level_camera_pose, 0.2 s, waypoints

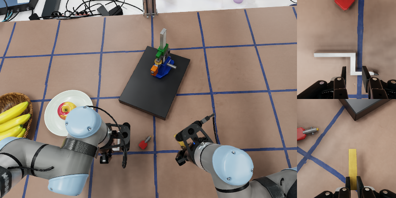R 92 754 148, -21 93 31, 83 0 56, 14. L -178 758 152, 0 100 0, 2 0 -100, 28. Camera 808, -5 91 41, 100 5 0
R523688287479593531583500556014 L456689288500600500502500400028

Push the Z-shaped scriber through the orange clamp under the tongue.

R523688287479593531582500557000 L456697288500600500501500400028
